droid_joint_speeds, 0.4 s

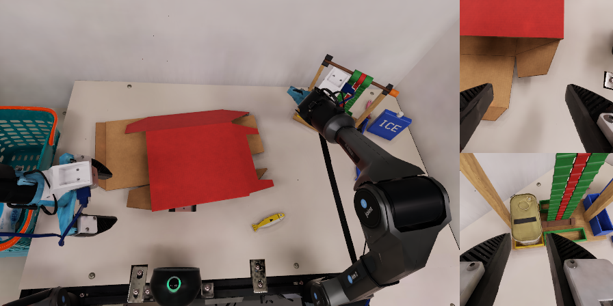R joints 7 103 -72 -49 39 81, 473 -338 112, 57 -41 -71, -63 -78 -5, 46. L joints 15 75 -39 -42 66 117, 220 200 89, 16 -59 -79, -98 -19 -5, 91. Camera 2 -1 711, 47 -12 -88, -5 -99 10

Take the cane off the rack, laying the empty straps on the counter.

[-0.34, -0.36, -0.18, 0.75, 0.24, 0.59, 0.72, 0.00, 0.00, 0.00, 0.00, 0.00, 0.00, 0.00]
